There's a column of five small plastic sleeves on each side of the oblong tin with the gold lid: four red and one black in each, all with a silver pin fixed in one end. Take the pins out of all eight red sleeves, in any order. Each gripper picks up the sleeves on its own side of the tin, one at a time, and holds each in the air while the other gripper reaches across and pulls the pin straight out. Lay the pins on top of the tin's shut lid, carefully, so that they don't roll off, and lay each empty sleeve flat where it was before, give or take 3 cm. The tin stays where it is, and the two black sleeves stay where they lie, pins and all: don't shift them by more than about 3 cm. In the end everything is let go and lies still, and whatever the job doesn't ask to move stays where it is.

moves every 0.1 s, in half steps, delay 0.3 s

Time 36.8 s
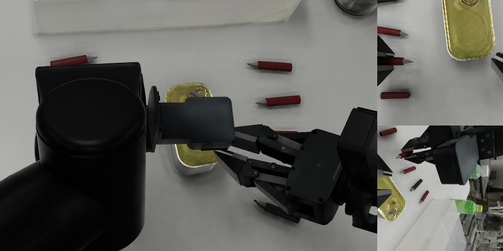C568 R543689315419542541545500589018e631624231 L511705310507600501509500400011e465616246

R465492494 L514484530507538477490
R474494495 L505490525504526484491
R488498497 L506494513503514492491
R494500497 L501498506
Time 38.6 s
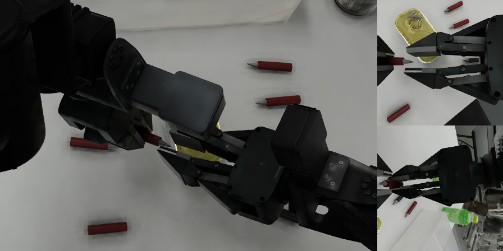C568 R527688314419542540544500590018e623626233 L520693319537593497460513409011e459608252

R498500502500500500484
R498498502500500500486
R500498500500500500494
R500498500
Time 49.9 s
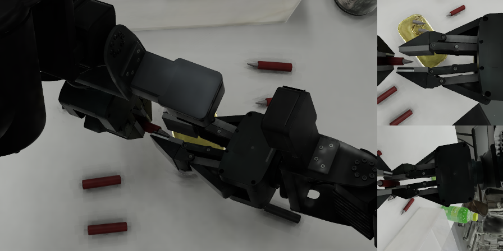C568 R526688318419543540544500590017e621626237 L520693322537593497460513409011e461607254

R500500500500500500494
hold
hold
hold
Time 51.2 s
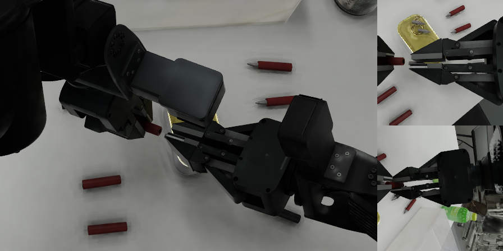C568 R529687316419542540544500590005e625625235 L520693322537593497460513409011e461607254

R506500503
R504500502
hold
hold
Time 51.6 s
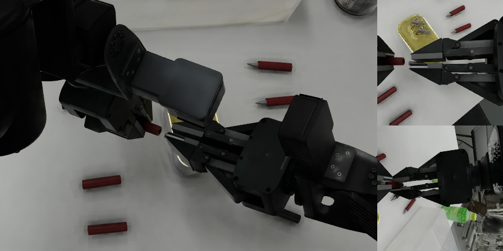C568 R529686316419542540544500590005e625625235 L520693322537593497460513409011e461607254

hold
R511500509 L486506498499494506490
R520502517 L472510499498488514491
R537510531 L458528495498480520491
R544514538 L451542492497478524491
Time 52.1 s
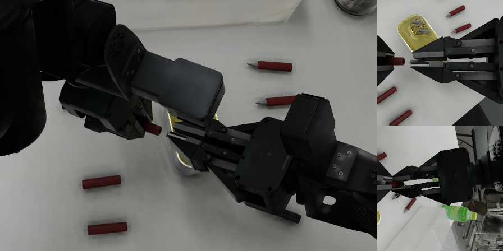C568 R530686316419542540544500590005e625625235 L519693322536593498461513409011e461607254

R540524535 L459554489495476526490
R529528528 L473556493495476526490
R514530516 L489552491495478524490
R507526511 L493546493495478522490
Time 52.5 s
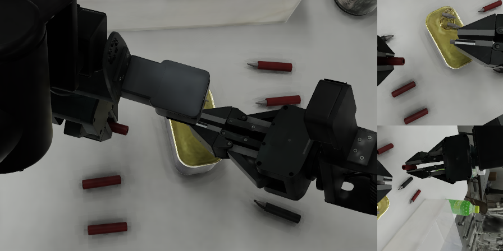C568 R536689322419542540544500590005e625625237 L510699323521598501474507404011e461608253

R501522506 L499536494496484518490
R498516504 L501528494498488514490
R496510502 L500518496499494508491
R496506500 L503514494
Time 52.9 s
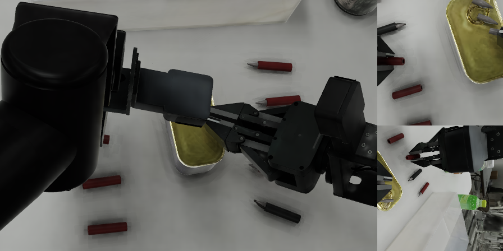C568 R540695325419542540545500589005e621625240 L506708322505600501489501401011e469611254

R494502497 L500508496
R494500497 L500504496
R494500497 L502502496
R494500497 L502502496
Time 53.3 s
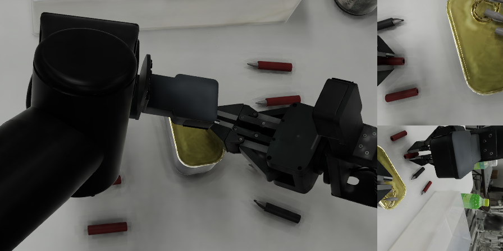C568 R541697325419542541545500589005e619625241 L506711322500600501494500400011e474612255

R494500497 L502502496
L502502496
L502502498
hold
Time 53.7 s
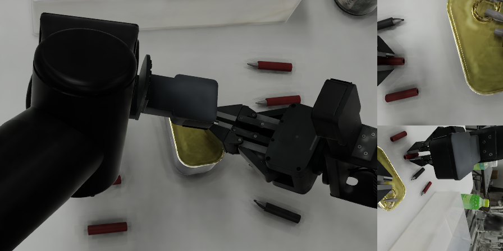C568 R540697325419542541545500589005e619625241 L506711322500600500494500400011e474612255

hold
hold
hold
R500500500500500500514 L500500500500500500514
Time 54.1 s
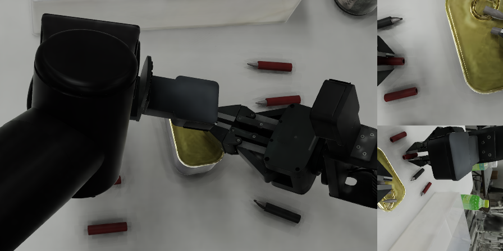C568 R540697325419542540544500590005e619625241 L506711322500600500493500400011e474612255

R500498500500500500508 L500500500500500498514
R500496500500500500505 L500496500500500498512
R500492500 L498492500
R504484500 L500480502
R506474501 L500470502
R509474495500502500506 L493470525508490501500
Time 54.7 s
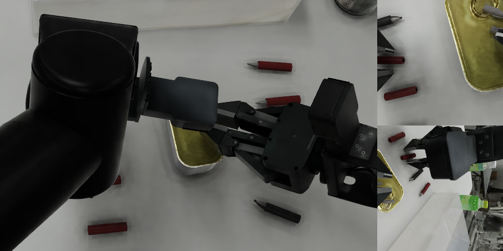C568 R539696325419542540544500590013e620625241 L507711321500600500493500400023e474612255

R512480487500502500506 L488476549516482502500
R520488470 L480484580526476503500
R525492459 L473492604530470504500
R525498459 L473496591528468503500
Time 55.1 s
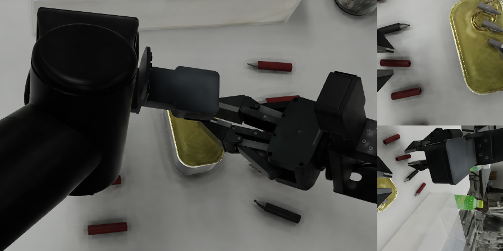C568 R539692324419542540544500590014e623624240 L506707322500600501496501400024e471611255

R520500466 L479498572528468501500
R515500480 L489504543522476501500
R511502489 L493508521514482502500
R508500497 L497506508506490501500
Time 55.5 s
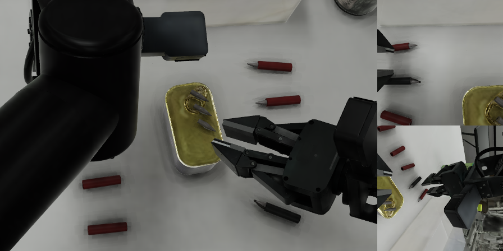C568 R543689317419542540544500590018e630624234 L501705342494597524517524404024e481611258

R506500501
R504500500
R504500500
R504500500
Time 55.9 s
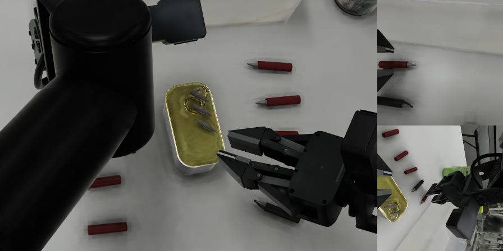C568 R544689314419542540544500590018e632623232 L500706347491595531526533409024e486611259

R504500502
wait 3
L498514500
L500526500500502500500
L502522500500502500496
L502512502500502500495
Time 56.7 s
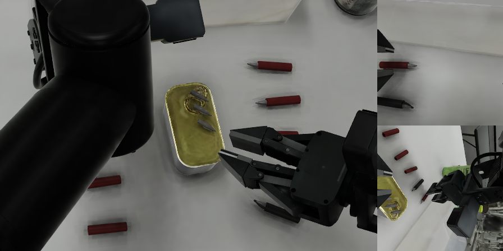C568 R544689315419542540545500589018e633623232 L499707347491594531527533409024e487611259

L502506504500502500494
L502504502
L502504500500500500481
L502504498500500498482
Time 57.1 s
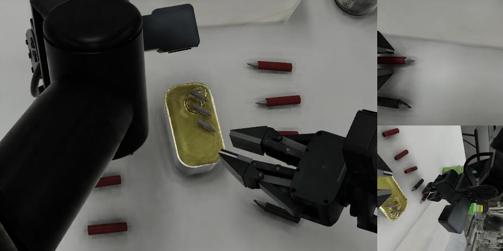C568 R544689315419542541545500589018e633623232 L499711346491595531526533409021e491610260

L500502498500500500490
L502502498500500500490
L502502498498500500490
hold
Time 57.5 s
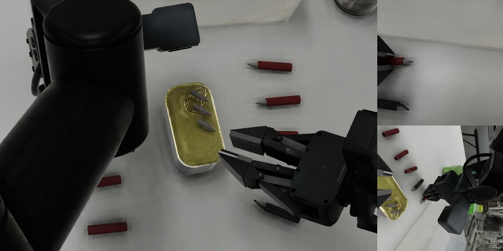C568 R544689315419542541545500589018e633623232 L499711347491594532526533409011e492609261

hold
hold
hold
L500490498
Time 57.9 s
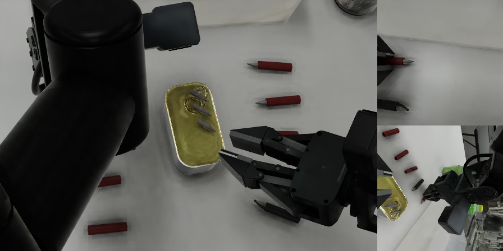C568 R544689315419542541545500589018e633623232 L499711347491595531526533409011e493609261

L500478498
L506460497499516494490
L515448492495528487490
R490498503 L526440469490542483490
R477494507 L551436448486552480490
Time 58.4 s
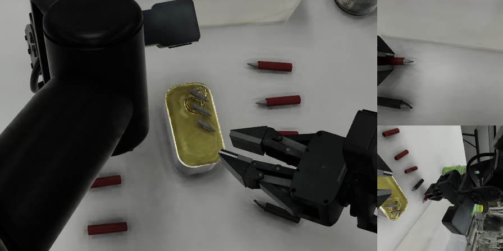C568 R544689315419542541545500589018e633623232 L499709347491595530527532409011e489610260

R452488512 L563450433487554478490
R436484516 L567462428487554476490
R436482514 L554476438489550478490
R444484515 L540486452488548480490
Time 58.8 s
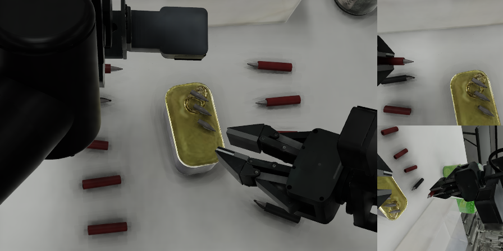C568 R542690316420543541545500589018e631624232 L508697338514597520499521402011e468610255

R459490509 L523492473490536485490
R471492507 L510494487493526489490
R486496502 L507496495497514496490
R490496499
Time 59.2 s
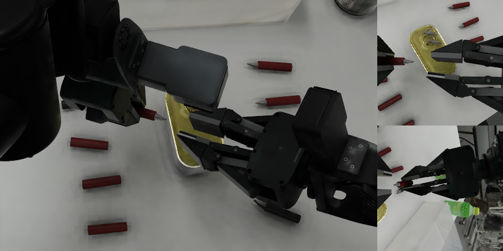C568 R533688318420543541545500589018e626625235 L518693326532595504470514406011e462608254

R492498497
R492496497
R492496497
R492496497
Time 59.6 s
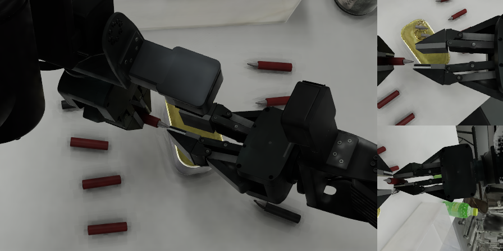C568 R530687319419543541545500589018e624625237 L520692324537593497460513409011e463606256

R494498499
hold
hold
hold
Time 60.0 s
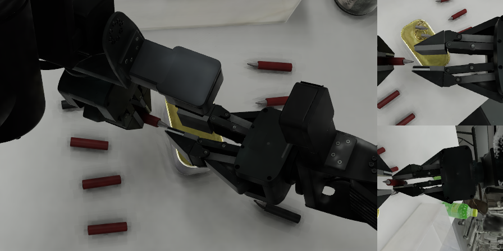C568 R529687319419543541545500589018e623625237 L520692324537593497460513409011e463606256

hold
R491504505
R481508508
R479506508
R485506508
R493504505500500500495
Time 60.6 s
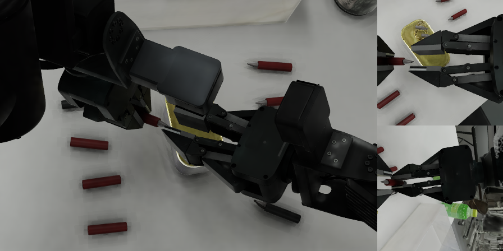C568 R529687320419543541545500589018e623625237 L520692324537593497460513409011e463606256

R496502502500500500495
R498500500500500500483
R498500500500500500486
R500500500500500500494
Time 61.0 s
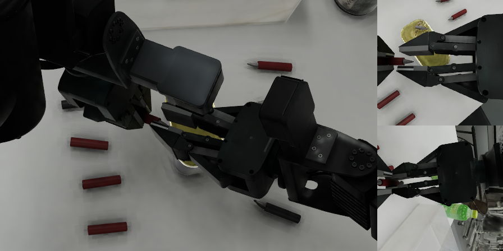C568 R526688321419543541545500589016e619626239 L520692324537593497460513409011e463606256

hold
hold
hold
R504498498
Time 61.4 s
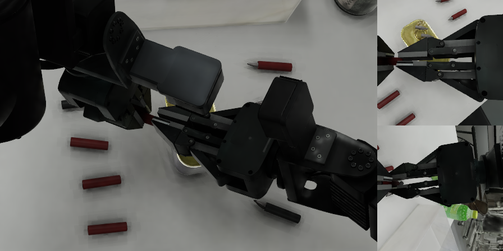C568 R525688321419543541545500589005e619626239 L520692324537593497460513409011e463606256

R511494495
R521490491
R528488485
R519492490
R510500497
R504502500
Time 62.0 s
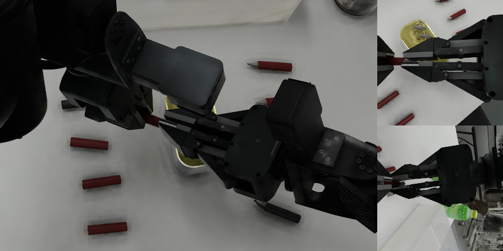C568 R528687320419543541545500589005e622626238 L520692324537593497459513410011e463606256

R504500502
R504502502
R504502500
hold
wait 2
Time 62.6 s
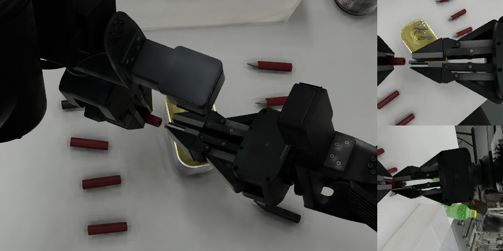C568 R529686319419542541545500589005e624625236 L520692324537593497460513409011e463606256

hold
R514500502 L488502513503488504490
R526500503 L479504524507478509490
R542510505 L467508540510470513490
R548518504 L457514553512462516490
R544532503 L452524561512460516490
R532536504 L452532563512460516490
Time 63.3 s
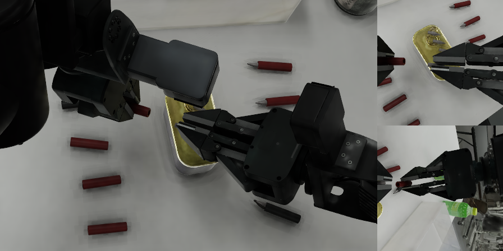C568 R533686319419542541545500589005e625625236 L515693329531595504470514406011e463607255

R516534502 L455540553510458517490
R506526503 L467542542510458517490
R500520502 L485542526510462515490
R498516500 L492542513510462515490
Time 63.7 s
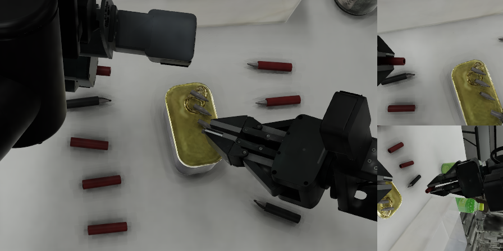C568 R541692320419542541545500589005e626625236 L504699341515597521496521402011e469608256

R496510500 L500534504509470511490
R496508500 L504528498505478509490
R496504500 L500520498502488504490
R494502497 L506510499
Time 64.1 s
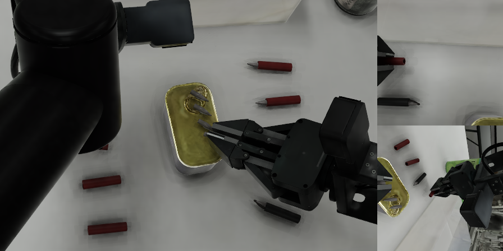C568 R542696320419542541545500589005e624625237 L499707347496595531520531407011e483610259

R494500497 L502502504
R494500497 L506500503
R494500497 L506498501
R494500497 L506498501
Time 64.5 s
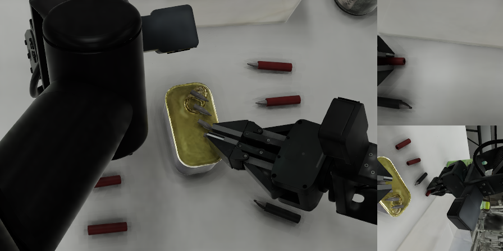C568 R542697320419543541545500589005e623625237 L499711346490594531526533409011e491610260

R496500500 L504500500
hold
L504500500
L504498500
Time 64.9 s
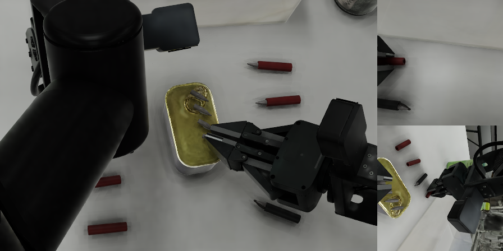C568 R541697320419543541545500589005e623625237 L499711347490594532526533409011e491610260

hold
hold
hold
hold
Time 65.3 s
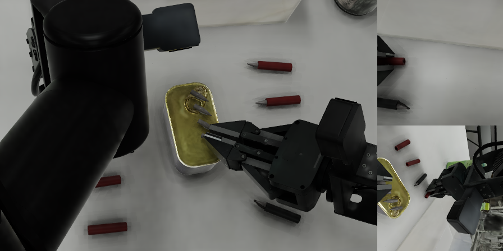C568 R541697320419542541545500589005e623625237 L499711347491594532526533409011e491610260

R500498500500500500514 L498500498500500500514
R500498500500500500509 L500500500500500500514
R500496500500500500505 L502496500500500500512
R502494500 L502492500
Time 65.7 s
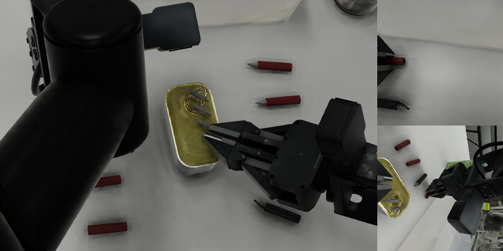C568 R541697320419543541545500589006e623625237 L499711347491594532526533409011e491610260

R502482500 L502482500
R504472500 L500474500
R516476498496498485512 L506458497504500484495
R531484496489494471512 L513448490506500468494
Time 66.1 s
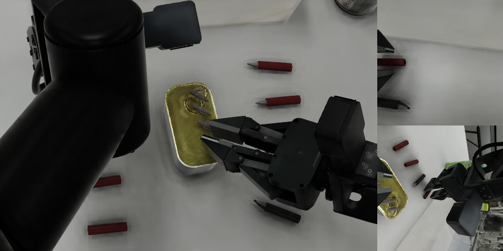C568 R540696320419542540545500590013e623625237 L500710347491595531526533409024e490610260

R551492492485490456508 L529442461508496453500
R565500492484488448500 L556438436511496441500e388528410
R567510492483486443500 L570454418512496437500e412534393
R563518494483486443500 L571470412511496439500
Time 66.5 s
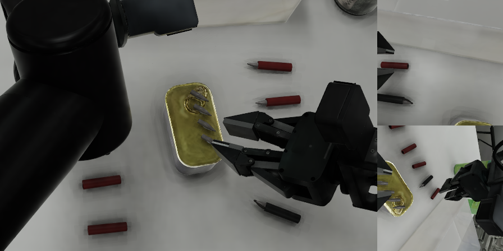C568 R545693319426557535542500591023e631622238 L502700345506594534532530410020e474613253

R555528497483486443500 L578484405510496437500
R550540500483488442500 L574492402509496439500
R526538501482488445500 L558500418507496440500
R510532503482488447500 L546506433507496442500
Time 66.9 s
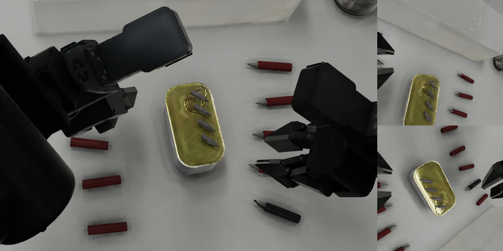C568 R558697315450584520534498594024e636616246 L515691333540581542545522413019e459619236

R499518508487490458500 L523508458505494458500
R495510509491492471500 L516510470502496470500
R501504508498496486500 L507502489502498484500
R500500504 L501506494
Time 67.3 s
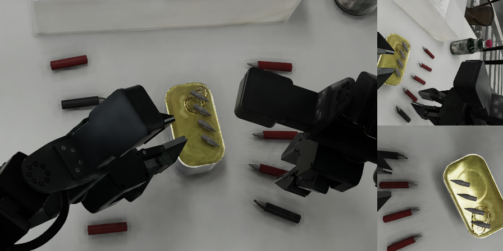C568 R566707314490599502525500597024e621612261 L529689316572550549554505416019e459626217

hold
hold
hold
R502512500
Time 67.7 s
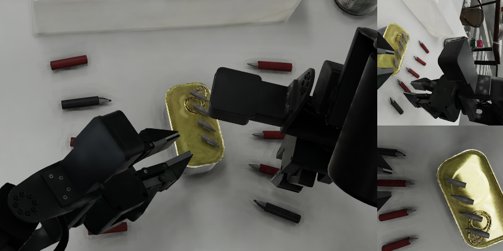C568 R566708315499600500522500598024e612610266 L531690314575542550555500417019e461627214

R500524498
R500526496
R498520496
R500512498
R498506498
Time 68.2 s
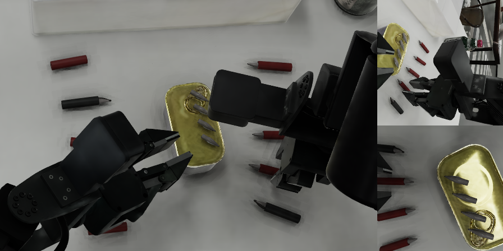C568 R566710315500600501522500598024e612611265 L531690314576542550555500417019e461627214

R498502498500500500476
R498502498500500500476
R498502498498500500487
R498500498498500500490
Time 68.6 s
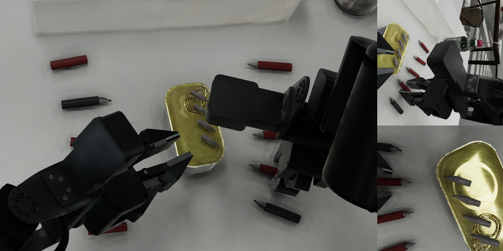C568 R566712315500600500522500597019e610611265 L531690314576542550555500417019e461627214

R498500498500500500490
R498502498500500500490
hold
hold
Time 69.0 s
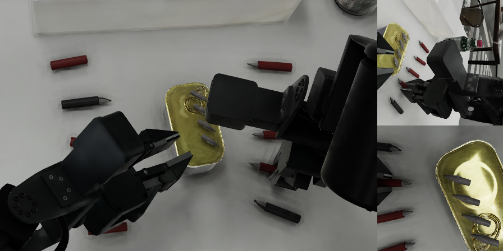C568 R566712315500600500522500597011e610611265 L531690314576542550555500417019e461627214

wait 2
R500488500
R500476500
R500468502501486506490
R499464506505474513490
R501454512506460519490 L512496501
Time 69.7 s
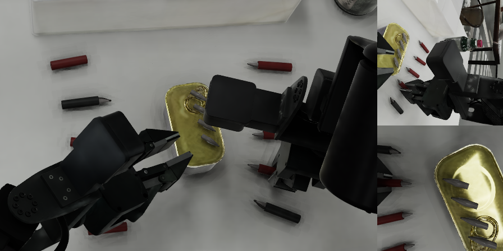C568 R565711314500600500522500597011e611611265 L531690314576542550555500417019e461627214

R492442515505450523490 L524494503
R485444524507448523490 L546490504
R474450531507448525490 L560488503
R476464529507450523490 L562486504
